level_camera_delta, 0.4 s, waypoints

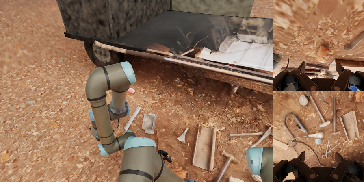R 578 679 286, 40 87 29, -60 1 80, 88. L 195 1022 417, 73 66 -16, 21 0 98, 87. Camera 1103, 0 69 72, 100 0 0

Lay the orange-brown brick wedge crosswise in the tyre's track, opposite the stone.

L527538513501522501501
